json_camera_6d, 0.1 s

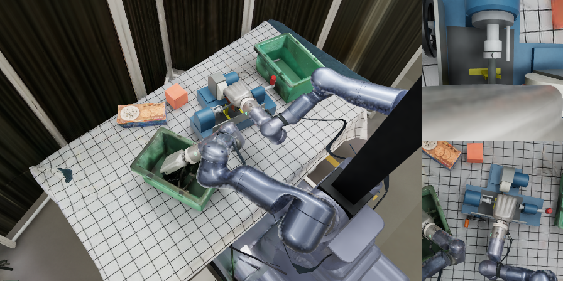R 81 -142 1229, -27 40 87, -47 -85 24, 8, tips -10 98 110, -28 109 139, -27 72 89, -41 85 76, -54 84 63. L -110 133 1150, 24 55 80, -95 -2 30, 9, tips -1 102 105, 17 116 133, 22 85 85, 38 88 75, 62 88 84. Camera 1081, 0 -53 -85
{"right": {"position": [0.081, -0.142, 1.229], "rotation": [-0.839, 0.348, -0.419, -0.473, -0.847, 0.243], "gripper": 0.008, "thumb": [-0.010, 0.098, 0.110], "index": [-0.028, 0.109, 0.139], "middle": [-0.027, 0.072, 0.089], "ring": [-0.041, 0.085, 0.076], "little": [-0.054, 0.084, 0.063]}, "left": {"position": [-0.110, 0.133, 1.150], "rotation": [-0.181, 0.836, -0.518, -0.953, -0.018, 0.303], "gripper": 0.009, "thumb": [-0.001, 0.102, 0.105], "index": [0.017, 0.116, 0.133], "middle": [0.022, 0.085, 0.085], "ring": [0.038, 0.088, 0.075], "little": [0.062, 0.088, 0.084]}}

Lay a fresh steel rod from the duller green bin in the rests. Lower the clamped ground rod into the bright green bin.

{"right": {"position": [0.087, -0.147, 1.227], "rotation": [-0.842, 0.345, -0.414, -0.468, -0.850, 0.243], "gripper": 0.000, "thumb": [-0.010, 0.098, 0.110], "index": [-0.028, 0.109, 0.139], "middle": [-0.027, 0.072, 0.089], "ring": [-0.041, 0.085, 0.076], "little": [-0.054, 0.084, 0.063]}, "left": {"position": [-0.113, 0.114, 1.121], "rotation": [-0.180, 0.836, -0.518, -0.955, -0.022, 0.297], "gripper": 0.000, "thumb": [-0.001, 0.102, 0.105], "index": [0.017, 0.116, 0.133], "middle": [0.022, 0.085, 0.085], "ring": [0.038, 0.088, 0.075], "little": [0.062, 0.088, 0.084]}}
